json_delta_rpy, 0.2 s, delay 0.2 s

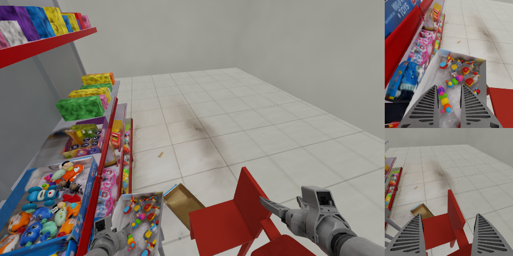R 352 -281 438, 76 -2 -64, -1 -100 3, 119. L 360 346 192, 63 14 -76, 33 -94 10, 54. Base. Camera 53 26 966, 81 0 -58, 0 -100 -1

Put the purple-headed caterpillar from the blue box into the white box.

{"left": {"position": {"x": -0.7, "y": -0.8, "z": -0.3}, "rotation": {"roll": -0.2, "pitch": 0.1, "yaw": 0.1}, "grip": 0.46}}
